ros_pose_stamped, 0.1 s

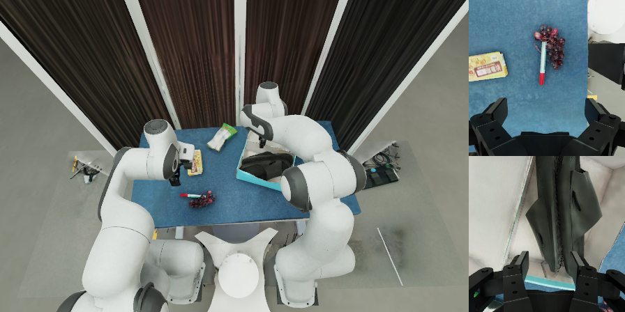R 555 -103 202, -17 2 -98, -98 0 17, 45. L 324 251 313, -1 1 -100, -100 -1 1, 85. Camera -87 -5 1213, 48 3 -88, 2 -100 -2
right_pose: {position: {x: 0.5550, y: -0.1031, z: 0.2021}, orientation: {x: 0.704, y: -0.705, z: -0.067, w: 0.056}}
right_gripper: {position: 0.0454}
left_pose: {position: {x: 0.3238, y: 0.2507, z: 0.3133}, orientation: {x: 0.710, y: -0.704, z: -0.007, w: 0.002}}
left_gripper: {position: 0.0850}

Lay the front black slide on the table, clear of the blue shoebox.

right_pose: {position: {x: 0.5241, y: -0.0879, z: 0.1870}, orientation: {x: 0.735, y: -0.672, z: -0.062, w: 0.062}}
right_gripper: {position: 0.0452}
